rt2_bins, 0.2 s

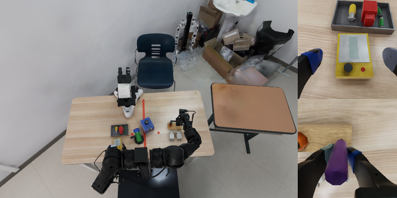R 337 -287 69, 14 -2 -99, -9 -100 1, 19. L 197 225 54, 90 13 -42, 14 -99 0, 88. Camera -182 -38 1380, 51 0 -86, -4 -100 -2

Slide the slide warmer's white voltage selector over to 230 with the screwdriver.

0 128 128 128 128 128 128 255 128 128 128 128 128 128 30
